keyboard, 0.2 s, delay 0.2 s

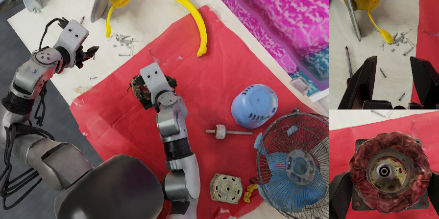R -37 865 263, -34 74 58, 88 3 48, 71. L -198 807 361, 45 65 60, 75 8 -65, 40. Camera 949, 0 98 22, 100 0 0

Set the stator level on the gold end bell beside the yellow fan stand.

R> f1 x41 L> d8 s10 k1 e4 l1
